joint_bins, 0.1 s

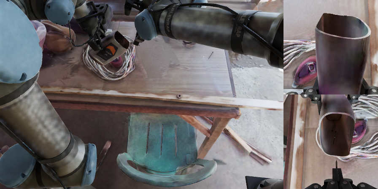R joints -41 -116 -84 -54 105 -39, 521 120 208, 0 40 -92, 100 0 0, 1. L joints -81 -97 -108 -66 75 98, 521 262 174, 0 -28 -96, -100 -1 0, 57. Camera -111 -5 764, 56 11 -82, 11 -99 -6

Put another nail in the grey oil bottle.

131 124 133 128 127 131 0 128 128 128 128 128 128 48
